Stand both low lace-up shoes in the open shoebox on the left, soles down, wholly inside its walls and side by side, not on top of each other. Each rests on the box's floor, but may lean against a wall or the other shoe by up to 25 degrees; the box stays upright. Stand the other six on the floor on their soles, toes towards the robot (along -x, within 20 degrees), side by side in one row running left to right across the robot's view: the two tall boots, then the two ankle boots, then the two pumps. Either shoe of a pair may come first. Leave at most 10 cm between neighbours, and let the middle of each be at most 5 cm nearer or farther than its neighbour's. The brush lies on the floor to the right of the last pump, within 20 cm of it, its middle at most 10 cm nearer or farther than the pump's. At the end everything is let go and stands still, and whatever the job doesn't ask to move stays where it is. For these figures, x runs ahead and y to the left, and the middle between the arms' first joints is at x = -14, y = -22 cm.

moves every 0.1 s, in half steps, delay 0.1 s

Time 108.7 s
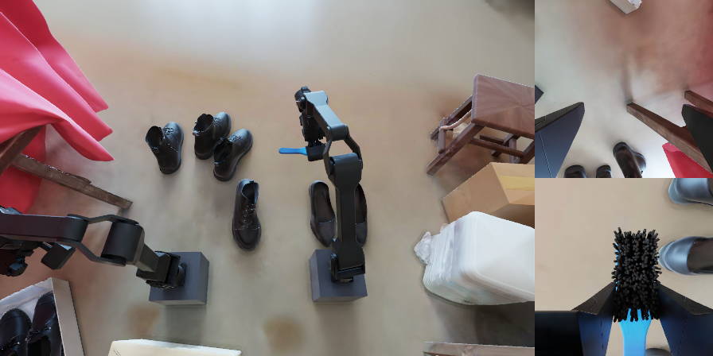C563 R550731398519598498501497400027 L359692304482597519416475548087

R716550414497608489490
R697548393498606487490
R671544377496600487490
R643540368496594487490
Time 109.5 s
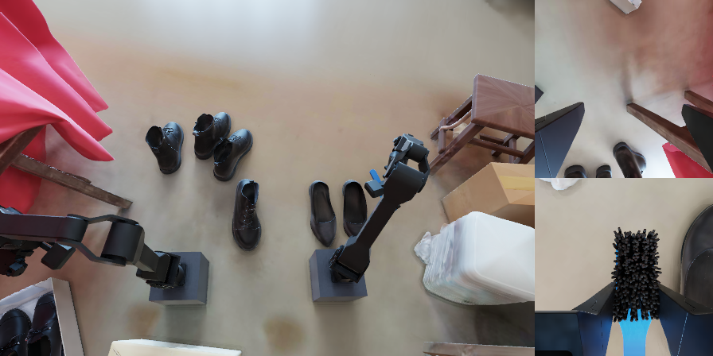C563 R615748351513593466402506480027 L359692304482597519416475548087

R528514429497538494490
R515508459499522496490
R506502486499508499490
hold
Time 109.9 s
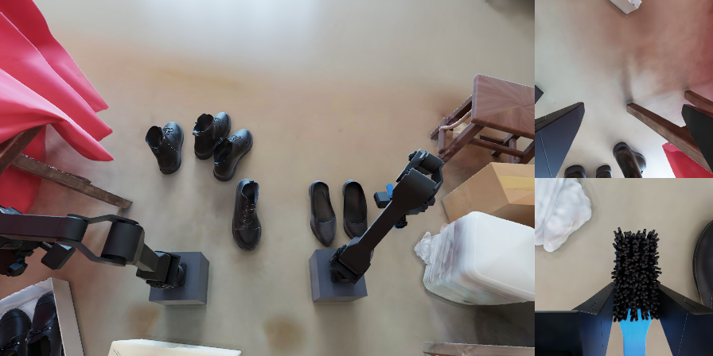C563 R619749342509592463400509498027 L359692304482597519416475548087

hold
hold
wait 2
R497512500
R496524499
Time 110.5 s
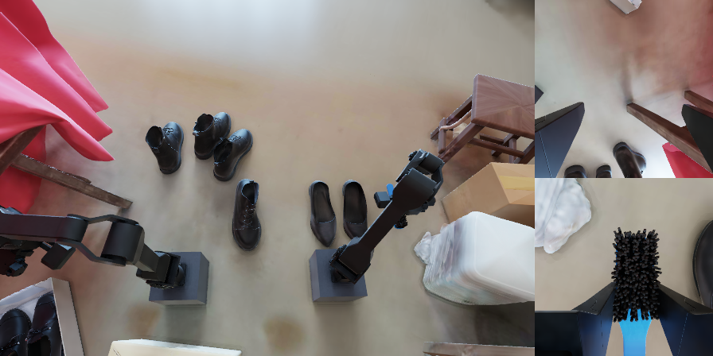C563 R619750341509592462400508498027 L359692304482597519416475548087

R494532497
R496528499501498501490
R499518499
R497516497
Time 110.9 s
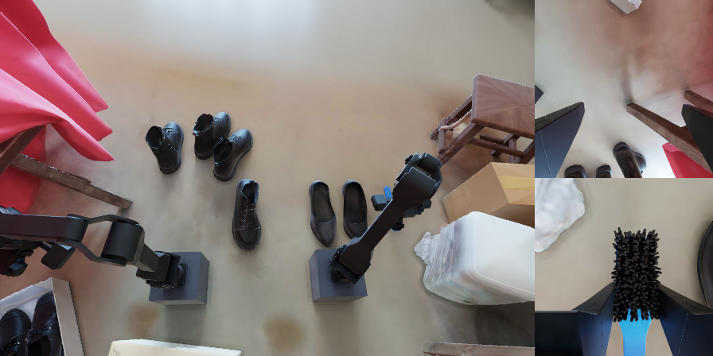C563 R618755341509592463400509497027 L359692304482597519416475548087

R497520497
R497522497
R497518500
R496516499
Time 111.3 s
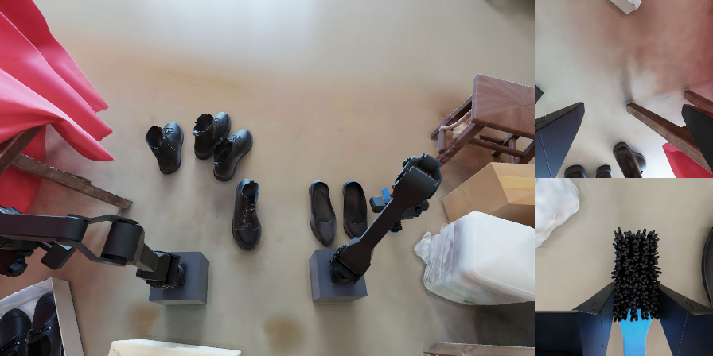C563 R618758341509592463400508497027 L359692304482597519416475548087

R497516497
R499512499
R499512499
R499512499500500503490
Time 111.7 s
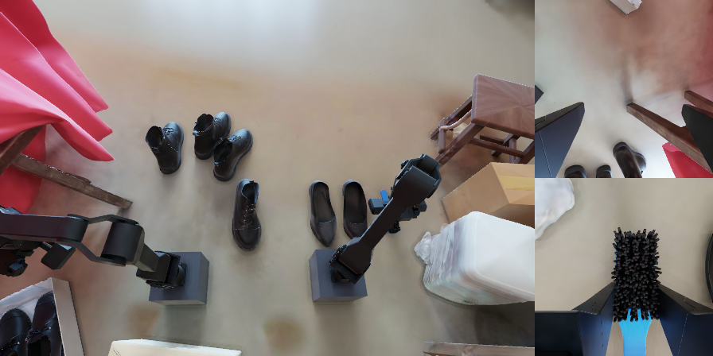C563 R617761341509592463400508497027 L359692304482597519416475548087

R500510500
R499510501
R499510501
R500510500
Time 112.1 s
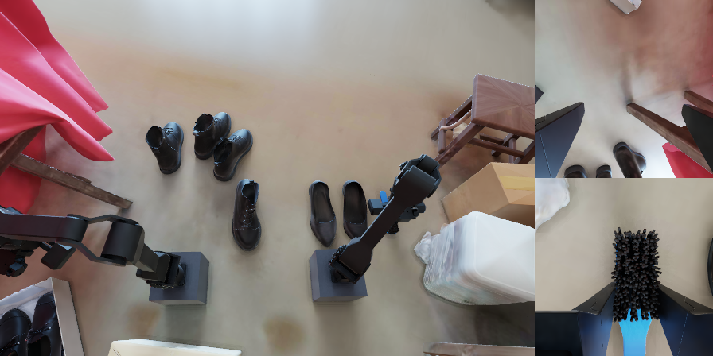C563 R617763341508593463400507497027 L359692304482597519416475548087

R500508500
R500510500
R500510500
R499510499
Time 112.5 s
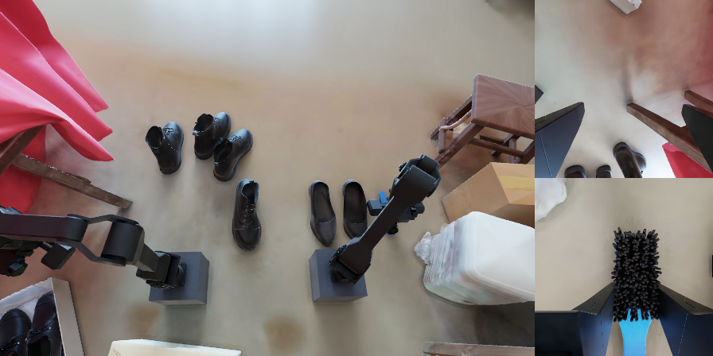C563 R617765341508593463400507497027 L359692304482597519416475548087

R500508500
R500510500
R500508500
R499504499
